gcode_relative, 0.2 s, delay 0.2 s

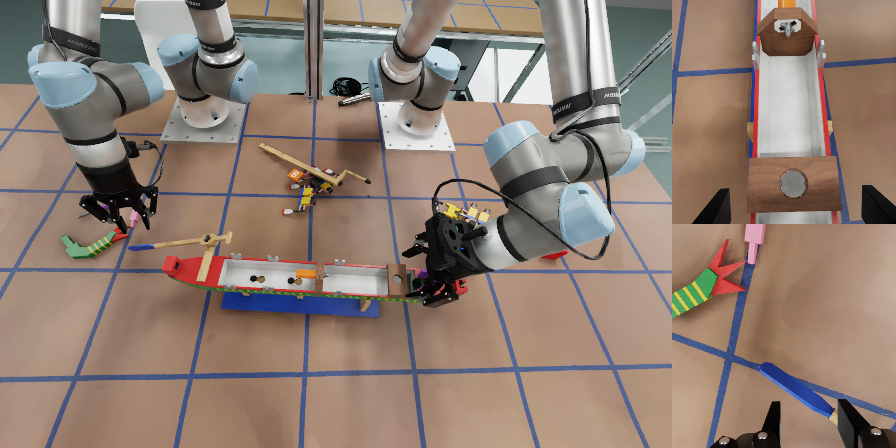R 493 -394 122, 31 -5 -95, -33 93 -16, 40. L 621 204 153, -3 -50 -86, -100 6 0, 85. Camera 816 17 706, -50 7 -86, 2 100 6

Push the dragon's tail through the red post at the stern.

T1 G91 G1 X-5.4 Y-8.5 Z2.0 A-0.3 B-1.6 C-4.2 S39.4
T2 G91 G1 X0.0 Y0.0 Z0.0 A0.0 B0.0 C0.0 S85.1
